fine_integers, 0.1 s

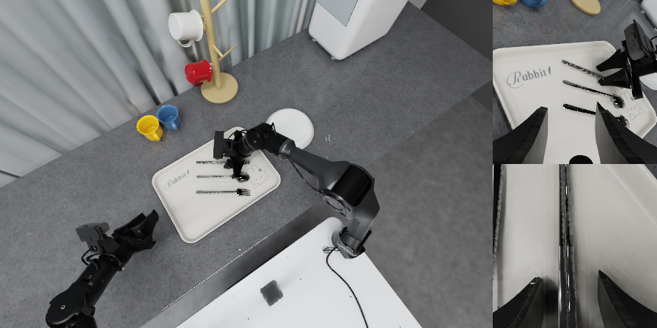R 437 -115 15, 28 39 -87, 81 -58 0, 38. L 361 164 169, 51 -71 -49, -50 -70 51, 38. Camera 155 -4 760, 29 -20 -93, -56 -83 0
43696,-11450,1517,-25259,-12990,-6550,3807,36129,16358,16932,21919,-3725,9266,3762

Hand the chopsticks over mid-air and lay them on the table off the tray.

43684,-11442,1515,-25255,-12997,-6545,3315,36124,16361,16924,21920,-3726,9268,3770
